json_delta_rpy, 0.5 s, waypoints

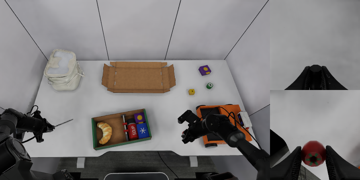R 199 -226 89, 6 21 -98, 62 -77 -13, 32. L 234 430 72, 11 -21 -97, 94 34 3, 15. Camera 10 19 856, 49 -1 -87, -1 -100 0

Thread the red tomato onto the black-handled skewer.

{"right": {"position": {"x": 29.5, "y": 61.2, "z": 43.4}, "rotation": {"roll": 15.5, "pitch": 18.5, "yaw": -29.3}, "grip": 0.27}, "left": {"position": {"x": 25.4, "y": -140.9, "z": 21.0}, "rotation": {"roll": -6.1, "pitch": -2.3, "yaw": -9.4}, "grip": 0.00}}
